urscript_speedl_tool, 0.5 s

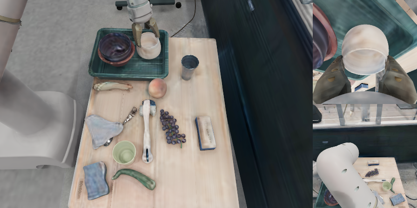R -34 667 651, 21 93 -31, 84 -1 55, 96. Camera 768, 0 89 45, 100 -1 0

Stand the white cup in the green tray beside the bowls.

speedl(in_tool([0.017, 0.000, 0.045, 0.00, 0.00, 0.00]), a=5)
rq_move(104)
